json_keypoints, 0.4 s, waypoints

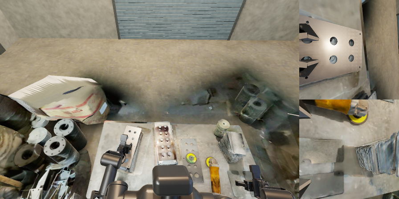R 183 -546 115, 42 0 -91, 0 -100 0, 106. L 458 270 59, 70 -14 -70, -19 -98 0, 39. Camera -83 76 1264, 65 2 -76, 2 -100 0
{"right": {"points": [131.8, -545.8, 223.2, 183.1, -482.7, 114.6, 182.4, -609.1, 114.4]}, "left": {"points": [374.8, 286.8, 143.2, 452.8, 241.5, 58.7, 464.1, 299.3, 58.7]}}

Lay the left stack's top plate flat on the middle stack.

{"right": {"points": [131.9, -545.6, 223.1, 183.1, -482.5, 114.5, 182.5, -609.1, 114.5]}, "left": {"points": [375.1, 287.9, 142.6, 456.3, 261.1, 57.9, 460.3, 280.6, 57.9]}}
